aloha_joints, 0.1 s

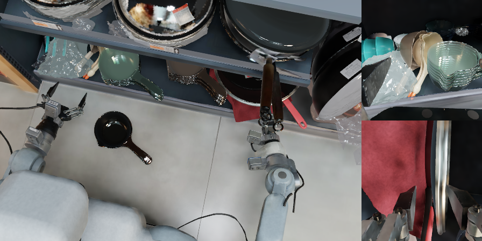R joints -78 40 28 81 -49 21 7, 538 -441 134, 92 26 -29, 27 11 96, 38. L joints 101 -73 -33 -129 -13 13 1, 427 217 240, 96 -14 -24, -15 -99 -2, 101. Camera 90 -231 1524, 23 5 -97, 22 -98 0
[1.762, -1.279, -0.581, -2.252, -0.231, 0.229, 0.018, 1.00, -1.354, 0.701, 0.497, 1.413, -0.848, 0.360, 0.126, 0.38]

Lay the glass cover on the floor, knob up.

[1.762, -1.279, -0.581, -2.252, -0.231, 0.229, 0.018, 1.00, -1.353, 0.700, 0.500, 1.415, -0.848, 0.356, 0.129, 0.39]
